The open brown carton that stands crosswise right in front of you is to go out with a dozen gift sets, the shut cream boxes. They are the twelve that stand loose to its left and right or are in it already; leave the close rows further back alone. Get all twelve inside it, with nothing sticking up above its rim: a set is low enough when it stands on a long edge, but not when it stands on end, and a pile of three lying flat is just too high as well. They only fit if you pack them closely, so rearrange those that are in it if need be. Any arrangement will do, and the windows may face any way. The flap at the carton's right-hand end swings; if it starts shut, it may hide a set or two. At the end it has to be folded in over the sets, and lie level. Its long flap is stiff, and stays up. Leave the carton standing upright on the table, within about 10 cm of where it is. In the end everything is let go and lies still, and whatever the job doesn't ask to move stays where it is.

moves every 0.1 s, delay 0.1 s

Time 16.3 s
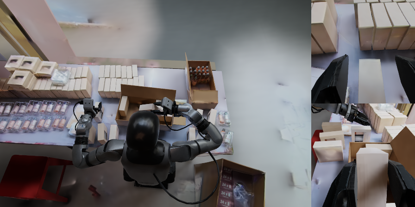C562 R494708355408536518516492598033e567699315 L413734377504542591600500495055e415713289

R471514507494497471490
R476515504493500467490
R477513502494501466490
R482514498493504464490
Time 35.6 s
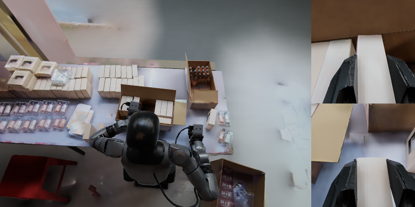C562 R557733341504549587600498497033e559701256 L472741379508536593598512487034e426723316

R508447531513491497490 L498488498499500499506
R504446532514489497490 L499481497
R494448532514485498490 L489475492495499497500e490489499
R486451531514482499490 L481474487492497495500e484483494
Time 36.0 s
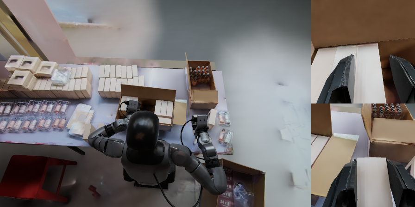C562 R557716351492537593599494511033e566697263 L470735379507536593599512488041e423719315

R475459528512478501490 L469474480492496494515
R469465526511477502490 L464477476492497493515
R463475522507476503490 L468481477495498493509
R459482519504476503490 L477481481499500492500
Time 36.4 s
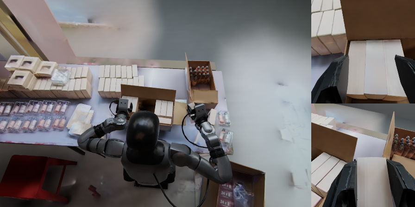C562 R545704361464525590591491540033e572694274 L455729372502546589599508494055e415709308

R459488516502478503490 L482485485503501493500
R460492514501479502490 L482485487505501495500
R464498512498482502490 L480479489509500496500
R467499511498484501490 L476481485510501498500
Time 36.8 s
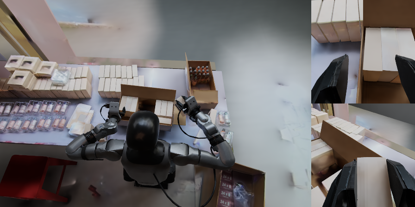C562 R529701366438524575576491565033e575690288 L447728365504547588600501495055e412701292

R471503510496486501490 L471483480512501500500
R472507510495487500490 L468486475512502502500
R471509510494487498490 L469491472512503503500
R470514510493487495490 L470493470512503503500
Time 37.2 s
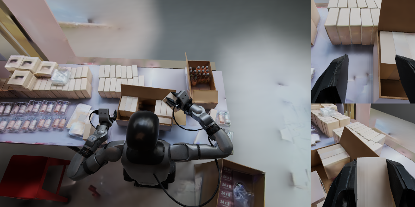C562 R516700369424524561561495579033e574690301 L436724357505535594600498495055e420704271

R468513511494486493490 L471496468514503502500
R465512512494485493490 L470500465514503502500
R462514514494485492490 L469503461515502501500
R460513516495484491490 L470507458516502500500e533512488
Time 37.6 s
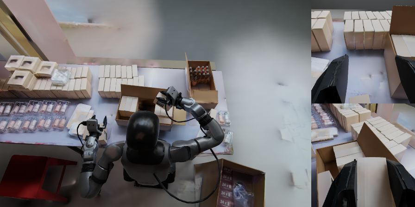C562 R501705372415533541543499590033e567695317 L424722346506516599600499494055e434708257

R459515518496484490490 L469510457518501500500
R459514519497485489490 L468512457520500500500
R462515519498487490490 L469516459521497500500
R466515520499489490490 L469517460521494500500
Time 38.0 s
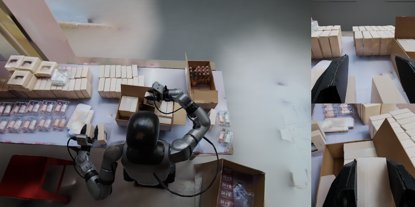C562 R485712376412545518522502598033e554696331 L413726334507490599600499493055e442717258

R474509518501492493490 L475515467517494501500
R480504516502494494490 L480513472512494501500
R491498512503498497490 L488507481505496500500
R496492508503499499490 L493502488502497500500
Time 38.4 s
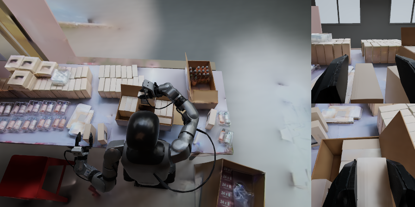C562 R477718380415552509513504599033e544695338 L406731327502472596600499498055e444725264

R500488506504500500490 L497499493
R499487505504500501490 L498499494
R498486505504500501490 L498499495
R498485505504500501490 L498498495
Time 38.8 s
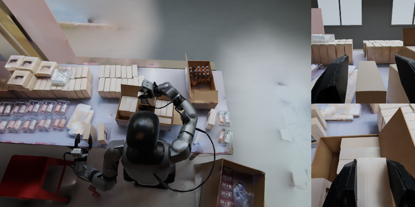C562 R477718381415553509513503599033e543695338 L406731326501471596600500498055e444726264

R498488504503501501490 L499499496
R499493503 L500499497
R500496502
R500498501
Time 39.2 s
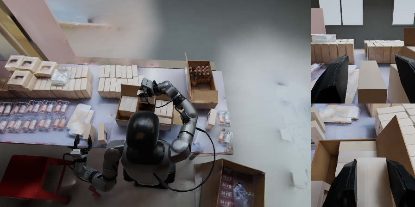C562 R477715382415552511513501599033e542694339 L405730325501472596600499499055e444726264

hold
hold
hold
R499503500501499501490 L500505500
R499507499 L500509500
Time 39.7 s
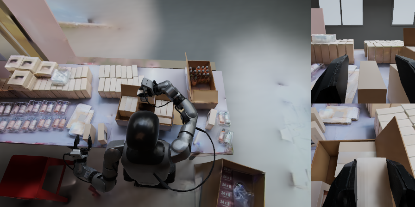C562 R477715382415552511514500599033e543695338 L405730325501472596600500499055e444726265

R499518498503499501490 L499520500
R498528496504500500490 L499527500
R497536493507499500490 L498529499
R495539492508498500490 L498526498
